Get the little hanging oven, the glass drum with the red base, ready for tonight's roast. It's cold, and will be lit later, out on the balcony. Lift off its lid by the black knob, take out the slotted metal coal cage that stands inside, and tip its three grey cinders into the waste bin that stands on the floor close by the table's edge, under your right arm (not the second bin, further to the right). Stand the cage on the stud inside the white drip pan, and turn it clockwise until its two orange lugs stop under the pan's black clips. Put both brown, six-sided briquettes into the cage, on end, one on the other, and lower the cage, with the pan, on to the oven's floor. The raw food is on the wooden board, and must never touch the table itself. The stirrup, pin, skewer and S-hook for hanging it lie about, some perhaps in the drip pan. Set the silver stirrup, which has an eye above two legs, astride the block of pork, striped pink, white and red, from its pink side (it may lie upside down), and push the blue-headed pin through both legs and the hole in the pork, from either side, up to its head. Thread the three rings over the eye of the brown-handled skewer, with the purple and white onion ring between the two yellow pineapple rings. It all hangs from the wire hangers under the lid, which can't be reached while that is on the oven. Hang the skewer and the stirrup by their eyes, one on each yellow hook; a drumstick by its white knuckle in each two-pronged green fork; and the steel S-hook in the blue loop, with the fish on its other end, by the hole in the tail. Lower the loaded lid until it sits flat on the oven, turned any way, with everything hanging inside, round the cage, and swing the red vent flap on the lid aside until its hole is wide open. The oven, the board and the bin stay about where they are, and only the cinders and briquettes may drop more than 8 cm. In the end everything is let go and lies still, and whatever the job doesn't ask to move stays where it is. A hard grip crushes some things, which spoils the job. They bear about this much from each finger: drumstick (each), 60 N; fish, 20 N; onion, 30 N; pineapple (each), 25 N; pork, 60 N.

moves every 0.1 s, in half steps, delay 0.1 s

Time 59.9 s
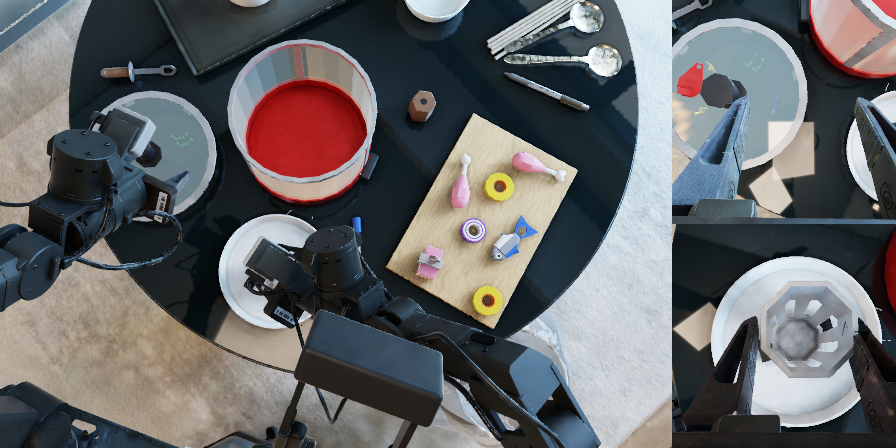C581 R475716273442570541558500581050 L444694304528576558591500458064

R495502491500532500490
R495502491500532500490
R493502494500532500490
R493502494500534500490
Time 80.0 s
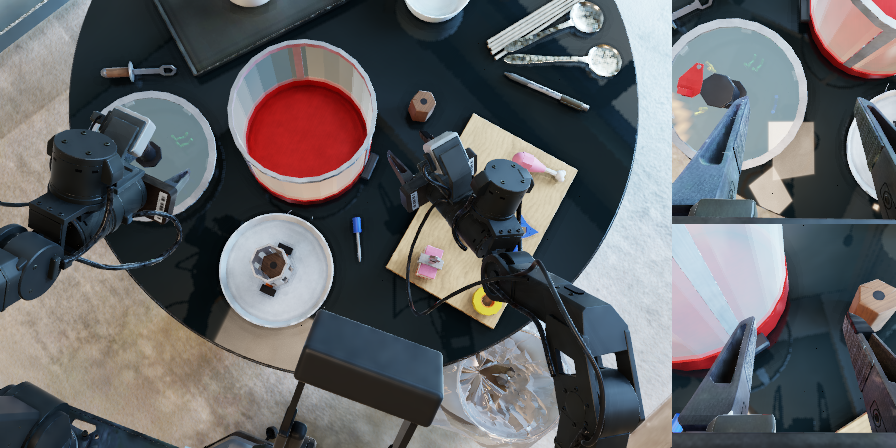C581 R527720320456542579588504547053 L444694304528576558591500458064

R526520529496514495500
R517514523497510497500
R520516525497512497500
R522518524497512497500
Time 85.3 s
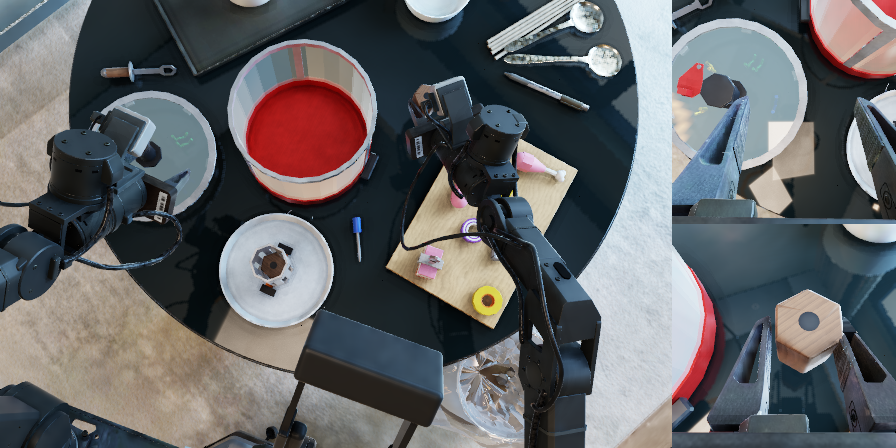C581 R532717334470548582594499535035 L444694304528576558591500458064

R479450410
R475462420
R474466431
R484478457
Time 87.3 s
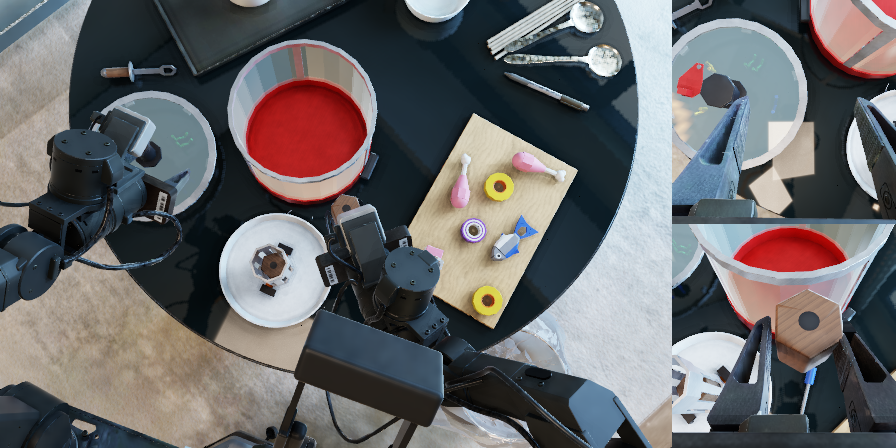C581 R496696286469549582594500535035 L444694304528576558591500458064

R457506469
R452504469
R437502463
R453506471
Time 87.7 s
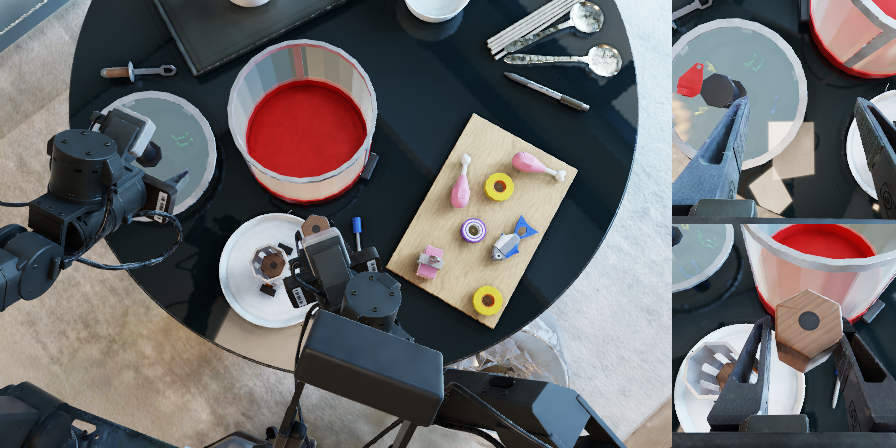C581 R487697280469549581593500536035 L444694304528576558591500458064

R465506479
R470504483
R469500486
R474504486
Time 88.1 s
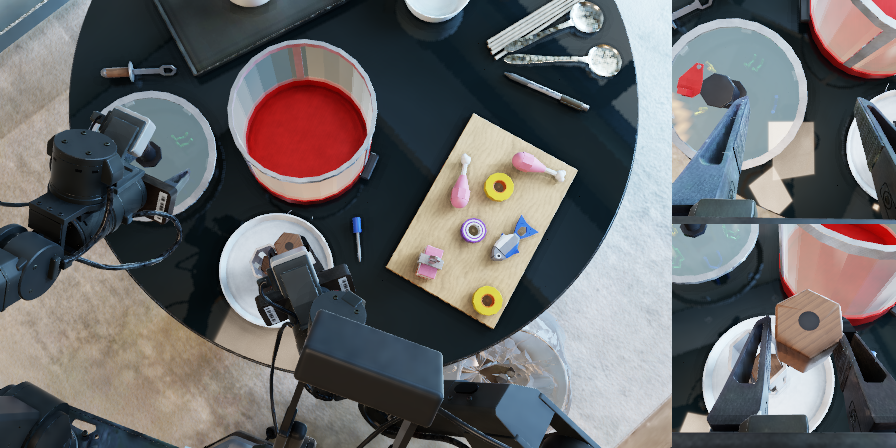C581 R482698277469549581594500535035 L444694304528576558591500458064

R479504491
R485502493
R487500494
R489502493
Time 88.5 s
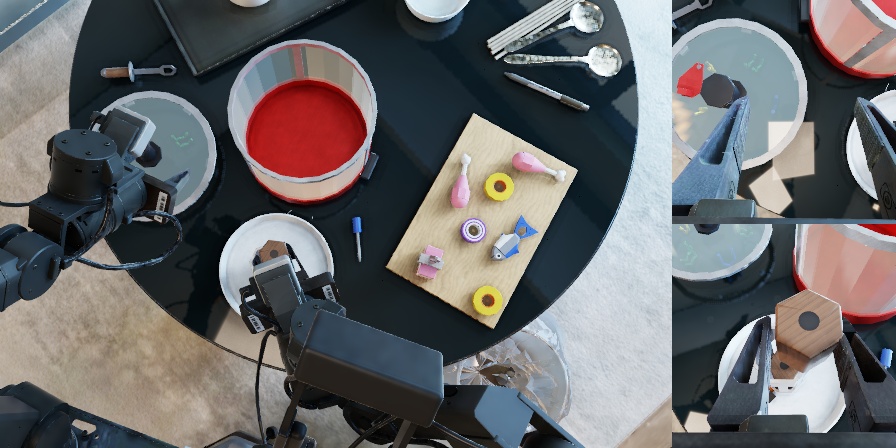C581 R478698275469550581593500536035 L444694304528576558591500458064

R489500493
R487500494
R492500496
hold
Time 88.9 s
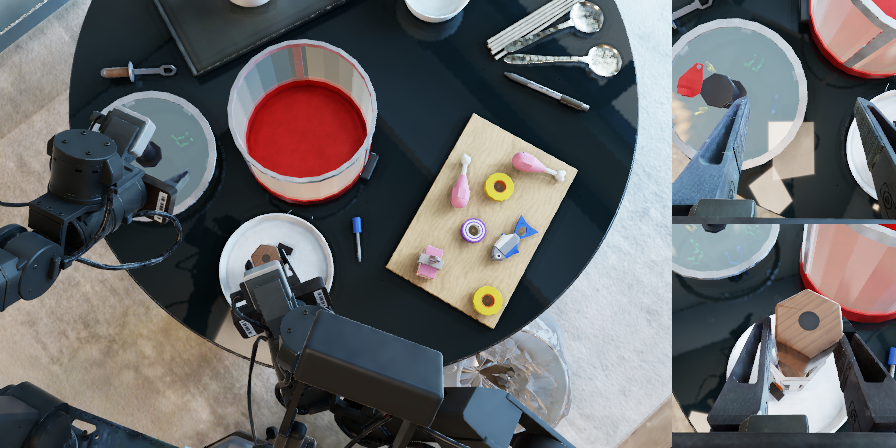C581 R475699274469550581593500536035 L444694304528576558591500458064

hold
hold
hold
hold
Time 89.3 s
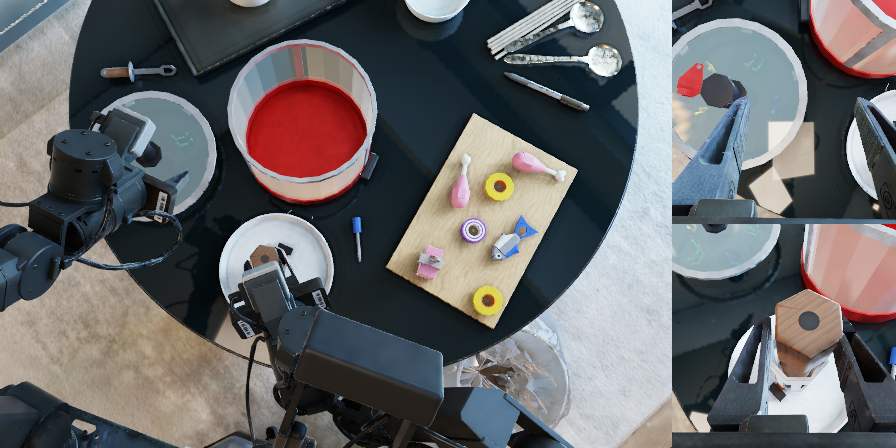C581 R476698274469550581594500535035 L444694304528576558591500458064

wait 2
R501508502498502501490
R499514503
R500518504
R500518504
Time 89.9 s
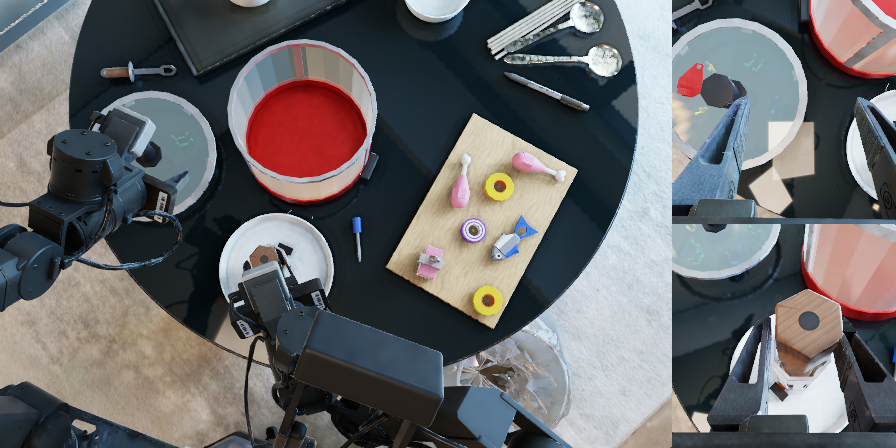C581 R475700274470550581594501534035 L444694304528576558591500458064

R502514506
R501514502
R501514502500496500490
R501510502
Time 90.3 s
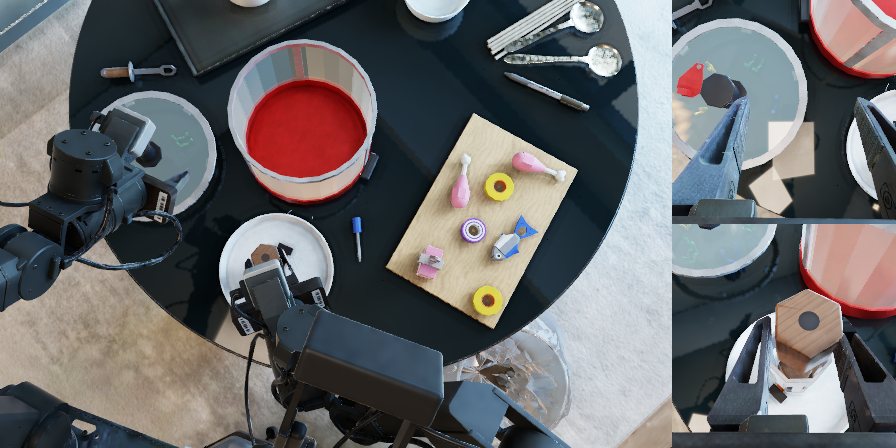C581 R475702275470549582594501534035 L444694304528576558591500458064

R503506501
hold
hold
hold
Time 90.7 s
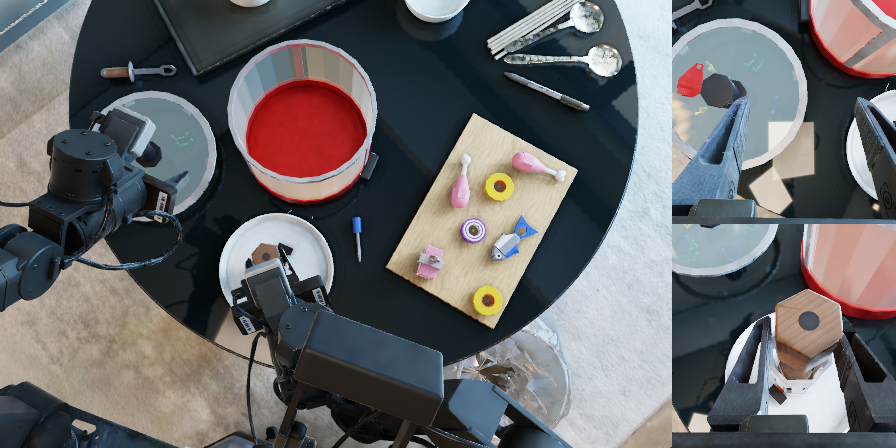C581 R475703275469550581594501535035 L444694304528576558591500458064

hold
R499500496
R493500494
R497508497
R500514500
R503516501
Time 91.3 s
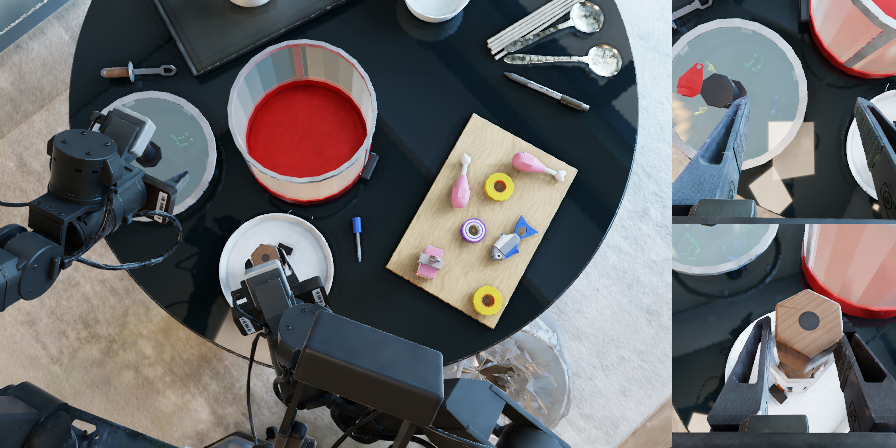C581 R475704275469549581594501535035 L444694304528576558591500458064

R502516499
R500516500
R500516500
R500516500
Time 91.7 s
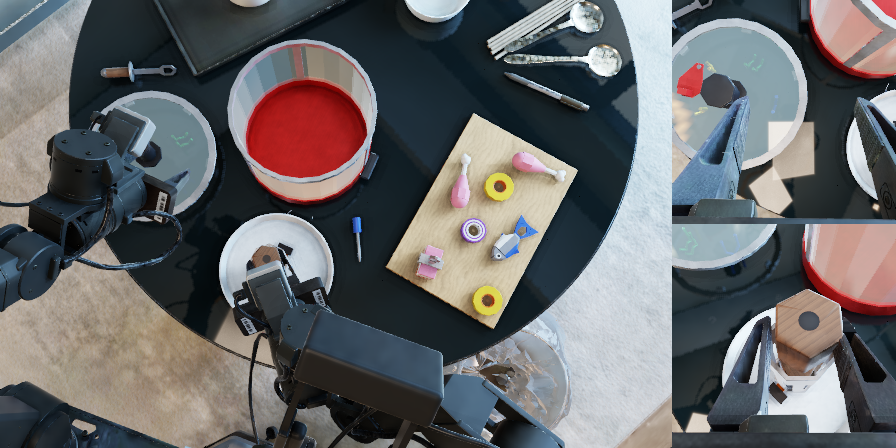C581 R475707275469550581594501535035 L444694304528576558591500458064

R500516500
R499510498
R500506500
hold
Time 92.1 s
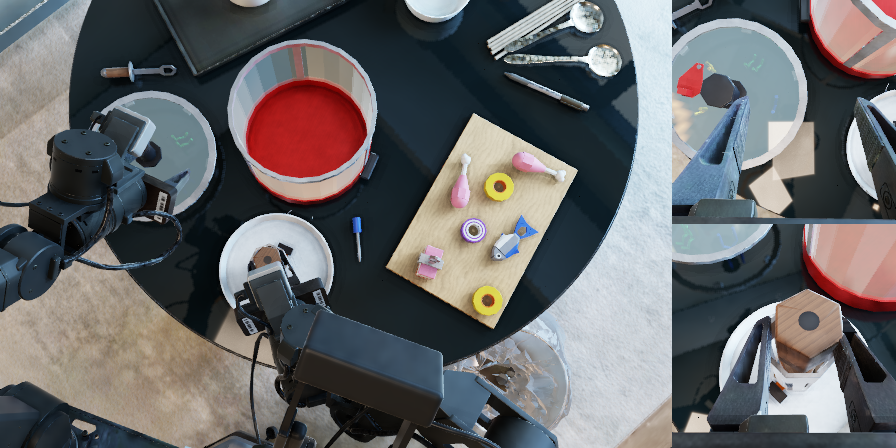C581 R475709275469550581594501535035 L444694304528576558591500458064

hold
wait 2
R500500500500500500516
R499500498500500500516
R500500500500500500514
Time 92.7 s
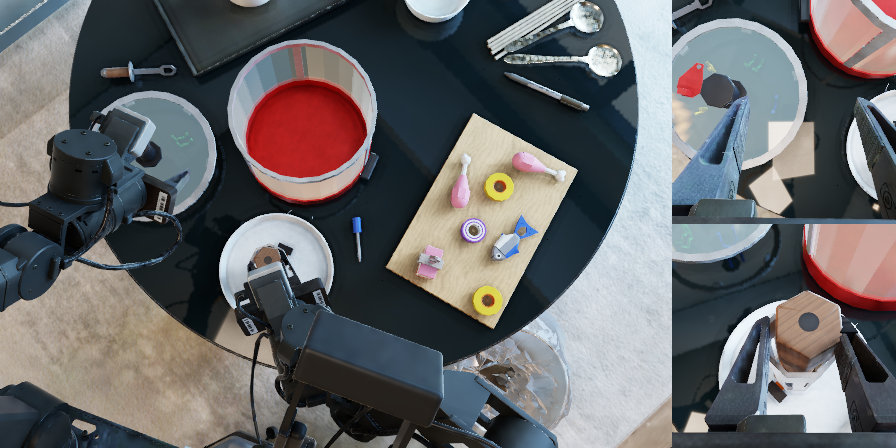C581 R475709275469550581594501535048 L444694304528576558591500458064

hold
hold
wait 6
R504488482 L517508477
R510474464 L536516455
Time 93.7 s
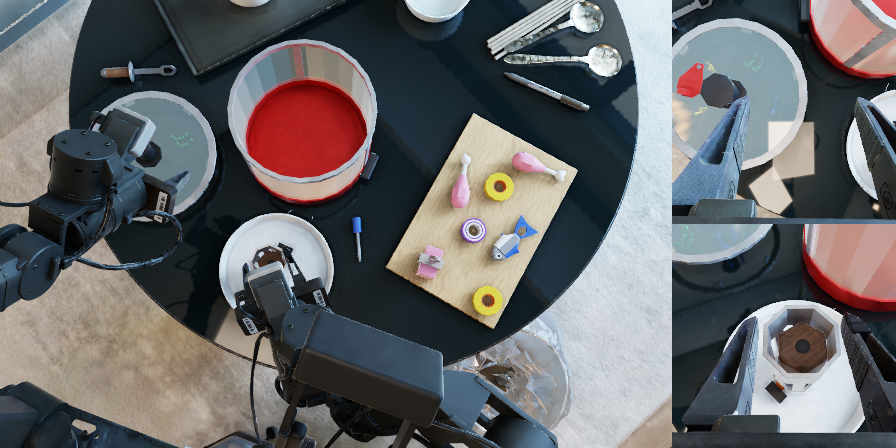C581 R475709274469550581594501535050 L445693304526576560591501459064

R512468457 L547520442
R525468476496506501484 L548524440
R540480492491510499484 L549524441
R540486500489510498491 L548524444
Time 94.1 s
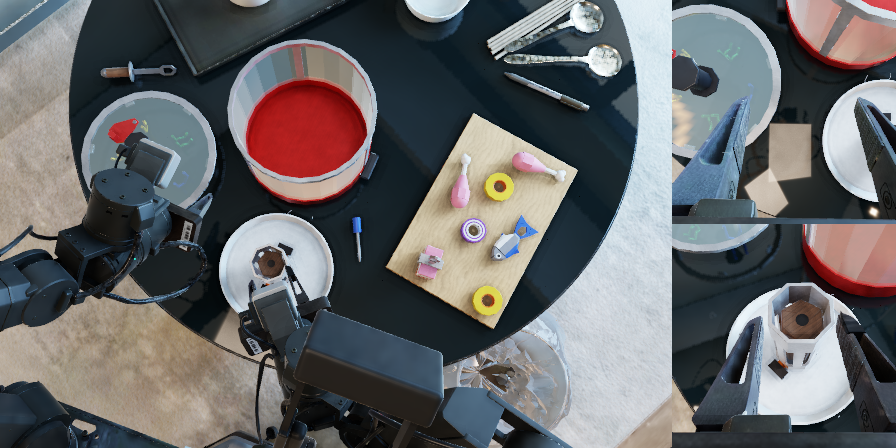C581 R479705268471553580594501534036 L453696294527575561591500459064

R547500519484512497494 L547526442496504501500
R556516535481514494495 L548526440
R555516544483514495500 L545522443
R551524541484514497500 L543524444
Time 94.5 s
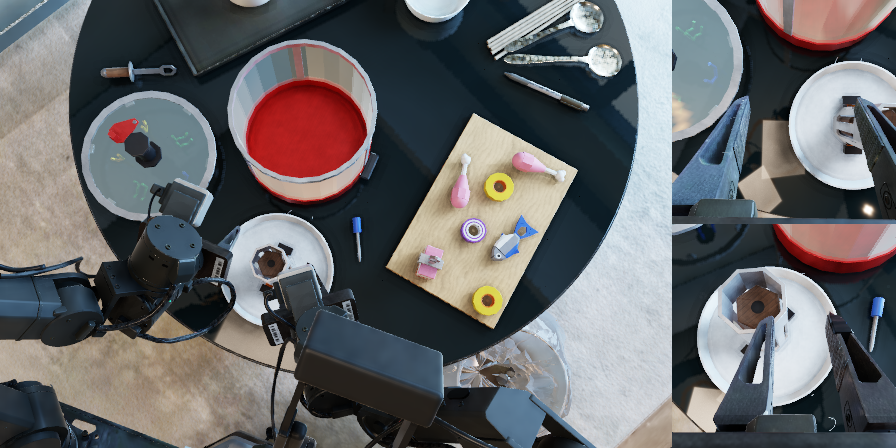C581 R489708272479563575597501526031 L461701284527576559591500459064

R548536538482514496500 L544522445
R549544535481514494500 L545524443
R545546536482514496500 L545522443
R542554532482512496500 L545522443
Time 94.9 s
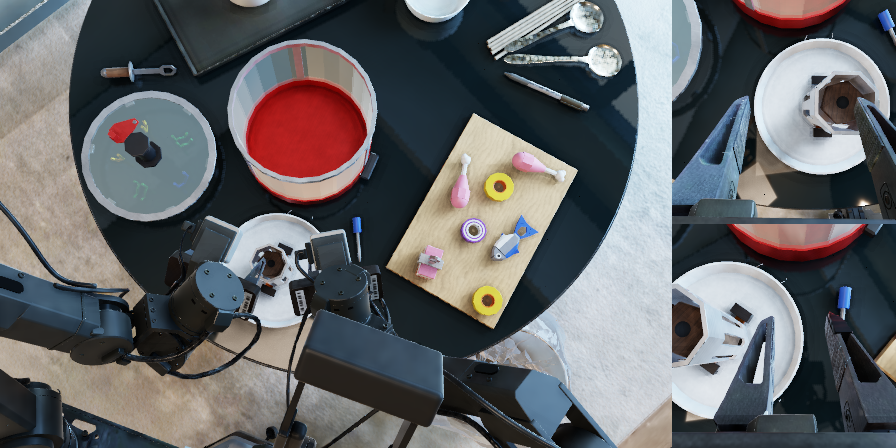C581 R498715279487573568599502517031 L469704274527576559591499459064

R538552529484512497500 L543520448
R525532521491508499500 L528514466
R518526515495506498500 L514504486
R516528513495504498500 L505500496
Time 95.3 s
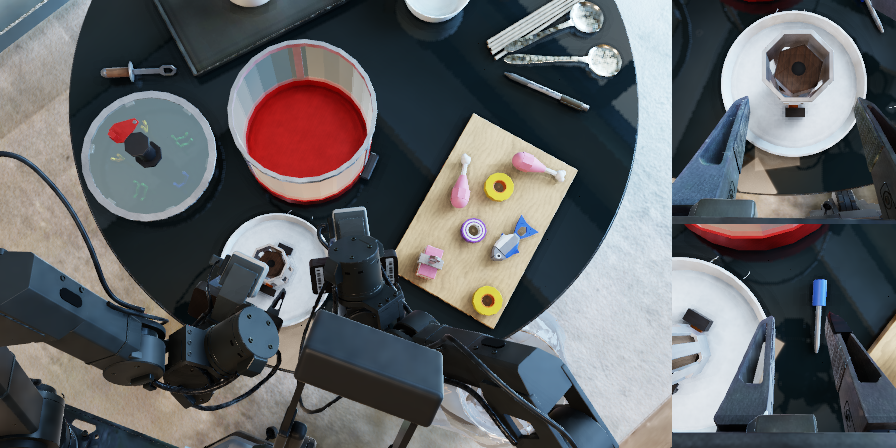C581 R503722283492578562599501512031 L474708266527577558590501457064

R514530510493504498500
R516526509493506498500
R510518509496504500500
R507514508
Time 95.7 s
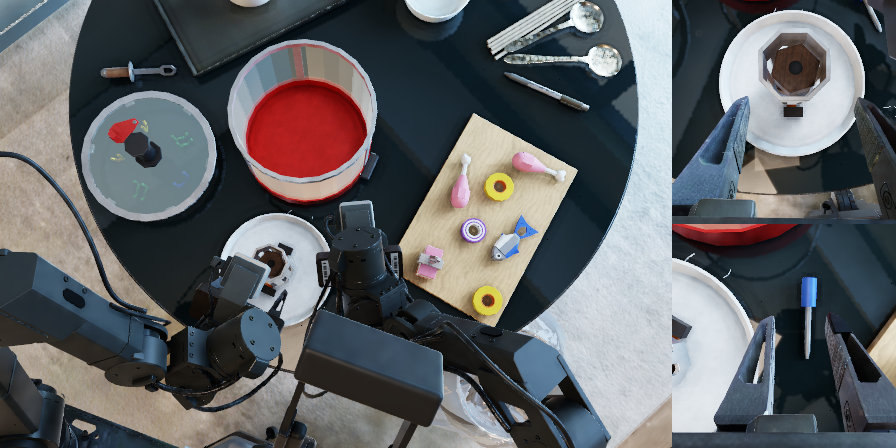C581 R506728285494580559600500509031 L474708266527577558591500458064

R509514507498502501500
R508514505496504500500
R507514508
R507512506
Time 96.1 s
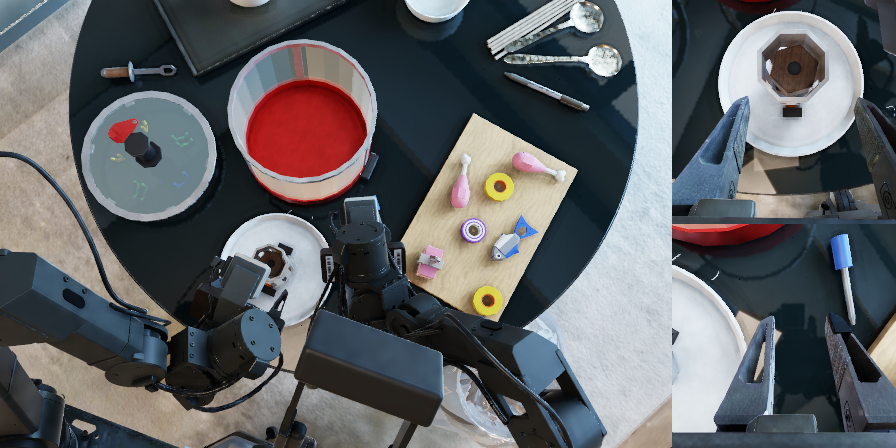C581 R507730286495582558600500508031 L475708266527577558591500458064

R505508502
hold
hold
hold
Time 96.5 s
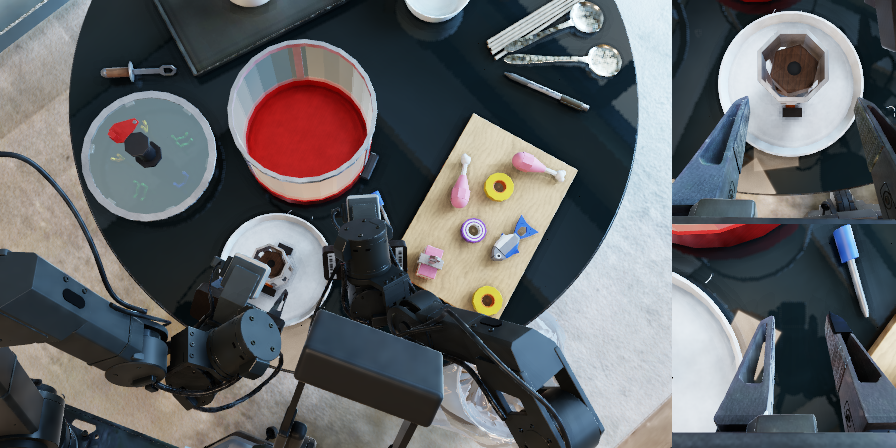C581 R508731286495582558600500508031 L475708266527577558591500458064

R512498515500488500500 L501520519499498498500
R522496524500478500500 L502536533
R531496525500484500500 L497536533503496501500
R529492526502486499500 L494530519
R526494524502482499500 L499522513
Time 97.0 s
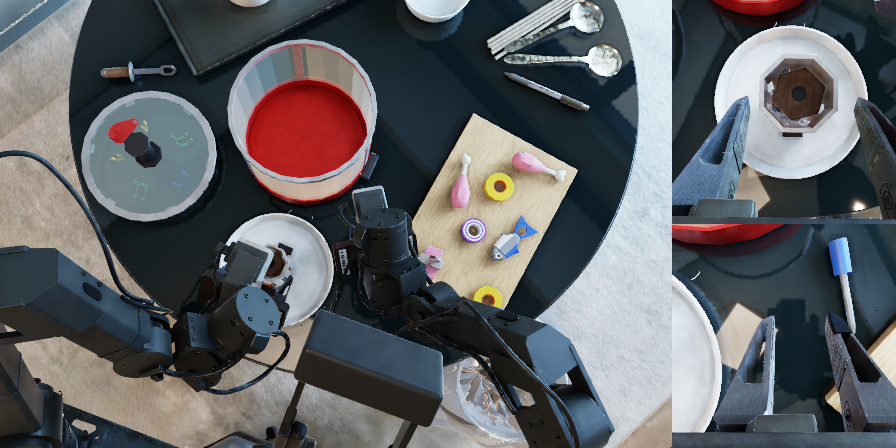C581 R511732290486582555597500525031 L476712272528575559591498459064

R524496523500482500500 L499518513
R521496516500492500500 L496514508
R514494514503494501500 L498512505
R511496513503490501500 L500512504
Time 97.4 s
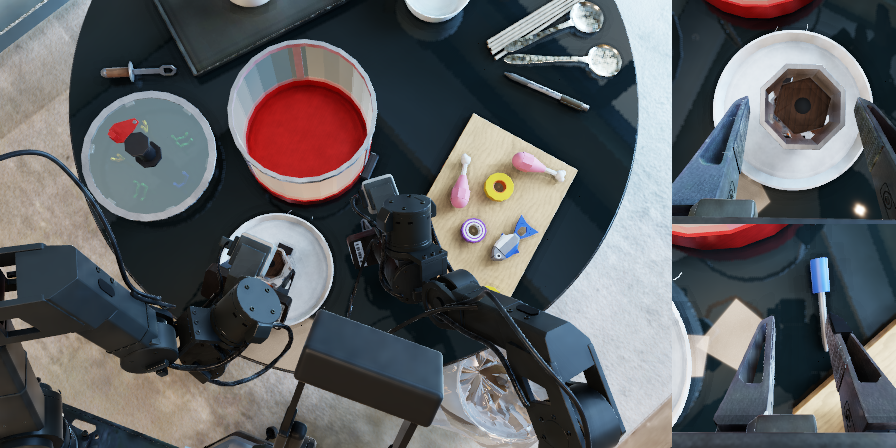C581 R514732292482582554595500532031 L477714274528575560591498460064

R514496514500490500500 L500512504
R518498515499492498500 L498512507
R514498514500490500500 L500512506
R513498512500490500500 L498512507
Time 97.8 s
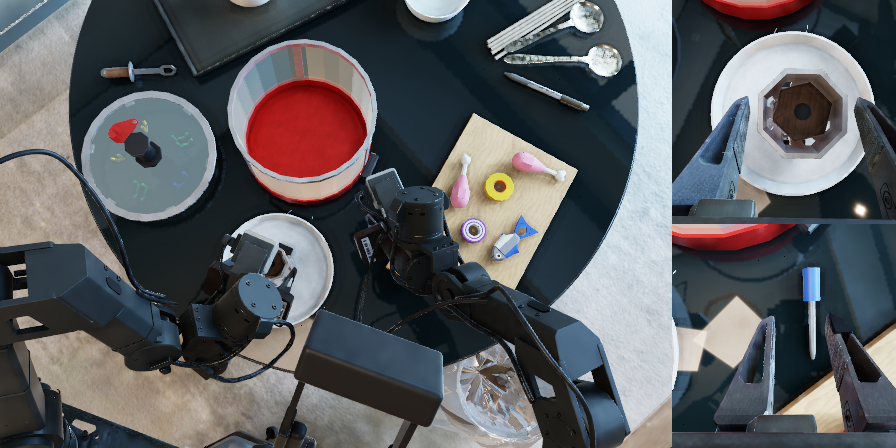C581 R516732295477582553592500539031 L477715275528575560591498460064

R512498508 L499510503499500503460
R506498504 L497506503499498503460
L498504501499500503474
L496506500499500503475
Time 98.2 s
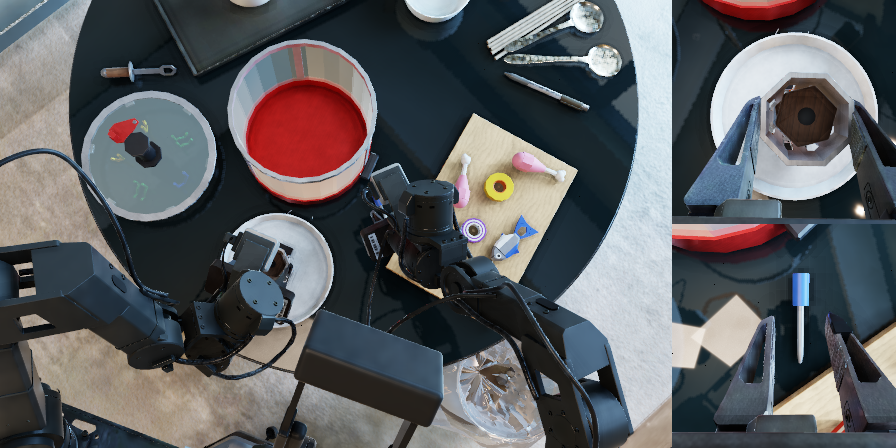C581 R518731296477582552591500541031 L477716275527575560592498460050

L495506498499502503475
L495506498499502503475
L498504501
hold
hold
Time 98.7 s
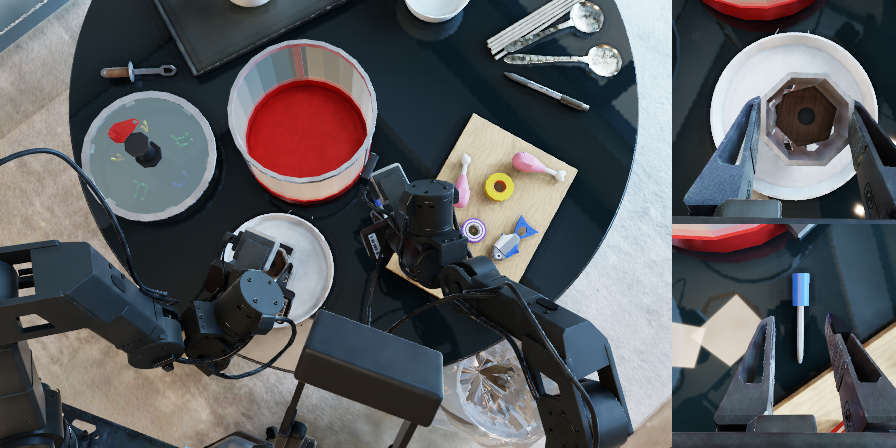C581 R518731296477582552591500541031 L477716275528576559592498460050

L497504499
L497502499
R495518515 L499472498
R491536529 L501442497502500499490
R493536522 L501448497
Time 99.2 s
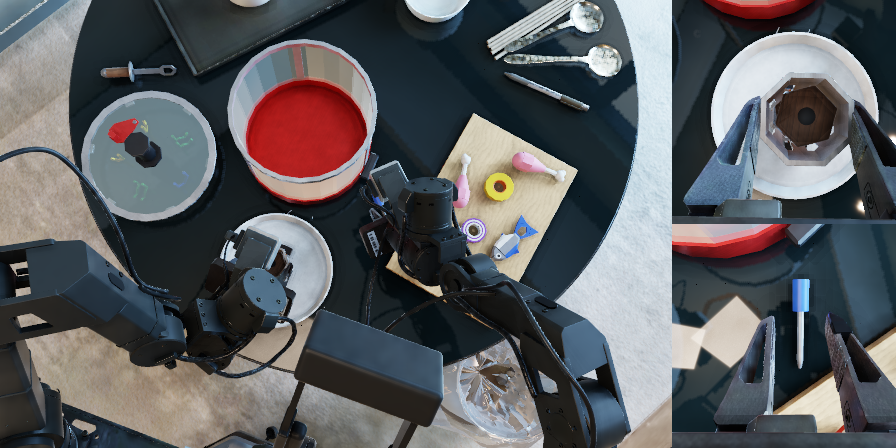C581 R517733299476581553591500541031 L475715274524578558591503458050

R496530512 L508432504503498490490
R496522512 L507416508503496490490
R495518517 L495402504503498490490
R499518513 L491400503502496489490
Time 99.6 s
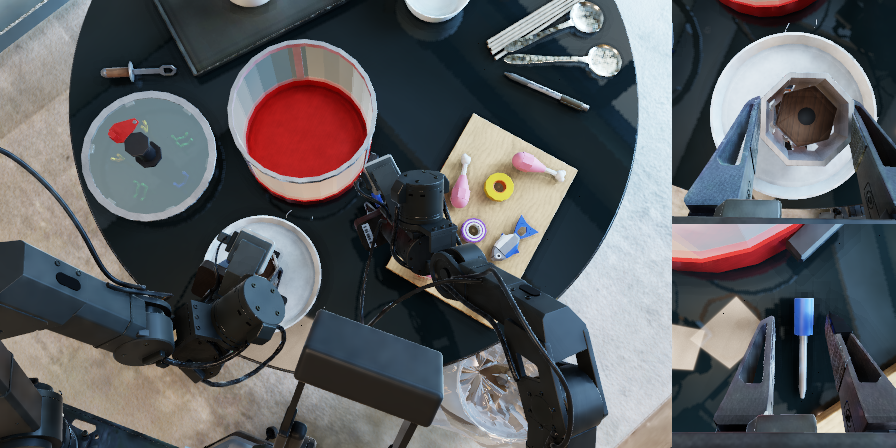C581 R516737301476582553591500541031 L474704273524578558590504457050

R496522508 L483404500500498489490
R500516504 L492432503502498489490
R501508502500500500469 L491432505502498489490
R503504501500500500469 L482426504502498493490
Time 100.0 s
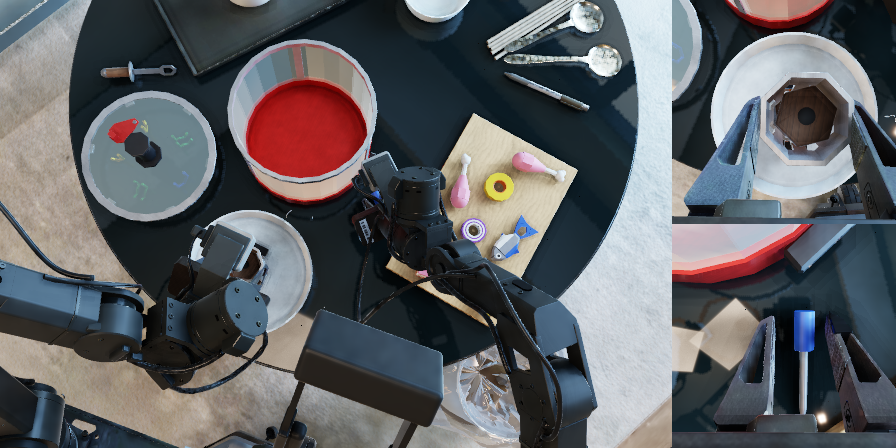C581 R515740302476582552591500541017 L470693272524578557590503457050

R503502501500502500483 L479410506501500491490
R503502501500502500489 L490430508500498489490
R503502501500500500489 L495432517500500489490
R500502500500500500489 L492426524500500494490
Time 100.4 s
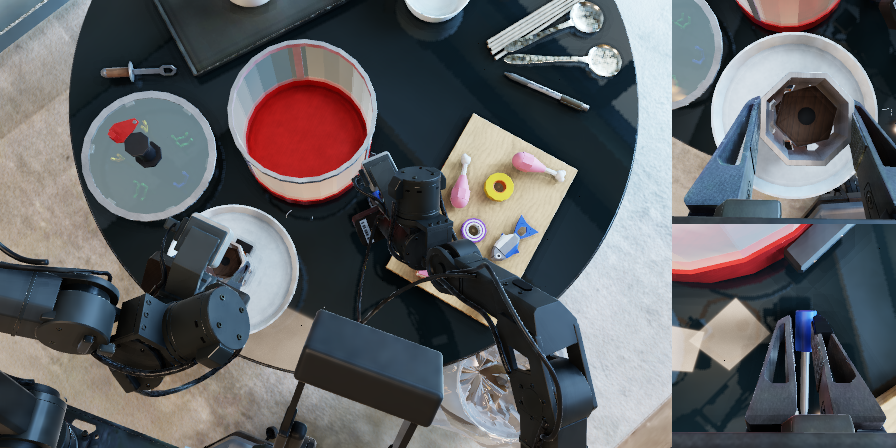C581 R515740302476582552591500541011 L466682273525579556589504455050

R500502500 L490412531501498491490
L496434525500498489490
L507446536500498489490
L513448553500500494490
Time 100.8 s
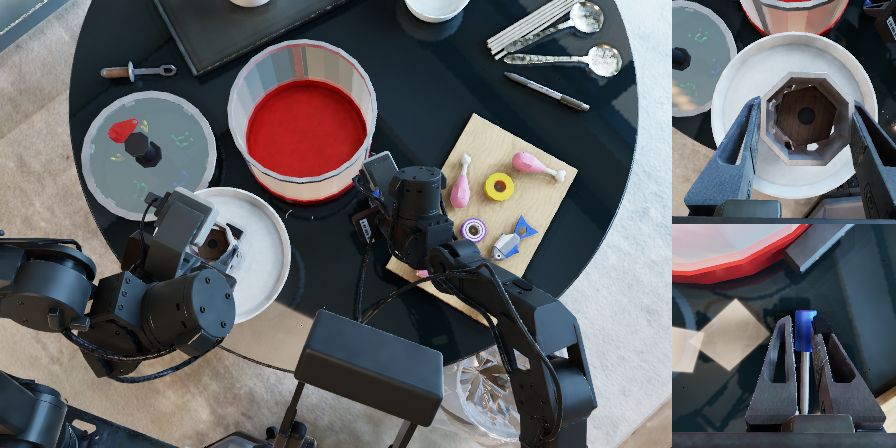C581 R515740302476582553591500541011 L466671277527579554588502453050

L513440570502498493490
L523456573503496490490
L530472576503496490490
L535480579504496492490
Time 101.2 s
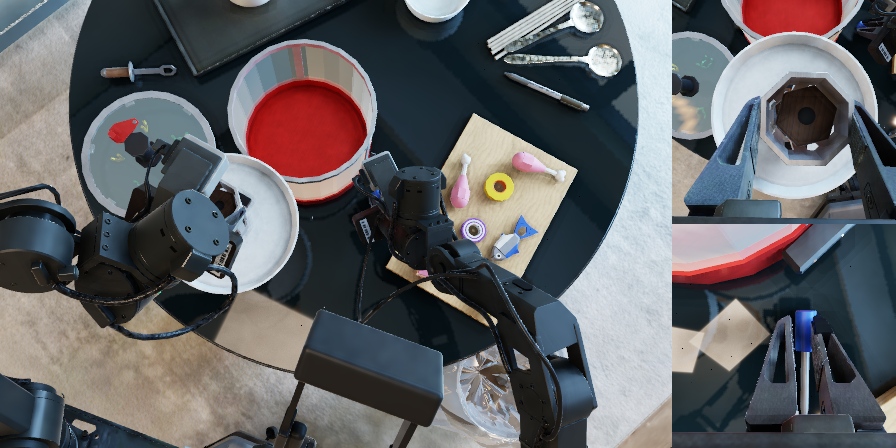C581 R515740302476582553591500541011 L470665291529579553587501450050

L523482556504494492490
L526490552505494492490
L534496558505498492490
L539498566505496492490
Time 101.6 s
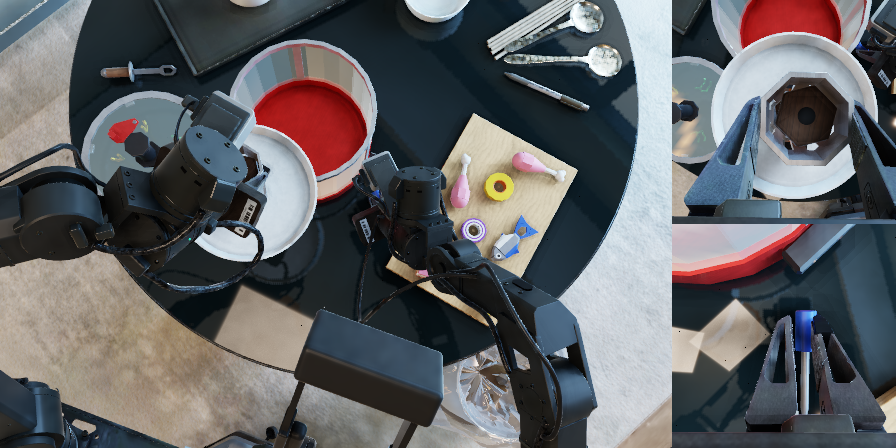C581 R515740302476582553591500541011 L476667299529579553587502450050

L527496550505496492490
L522492541505496492490
L521488539505496492490
L523488538505496492490
